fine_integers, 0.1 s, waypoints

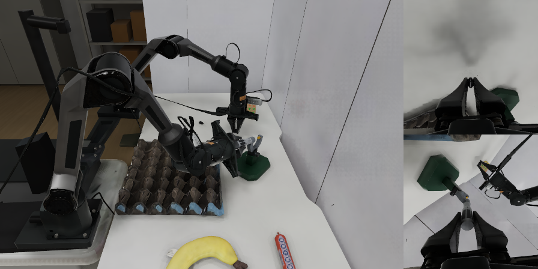R 418 -97 148, 66 69 -31, -34 63 70, 24. L 450 133 51, 2 -3 -100, 89 -46 3, 11. Camera 285 -711 598, 3 83 -56, 100 -3 0
41763,-9729,14804,98,20407,10808,2386,45005,13311,5098,26578,16062,26,1144

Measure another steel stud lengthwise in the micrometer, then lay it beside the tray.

41745,-9800,14835,152,20415,10838,1736,44466,14202,1868,26857,16424,-2,0
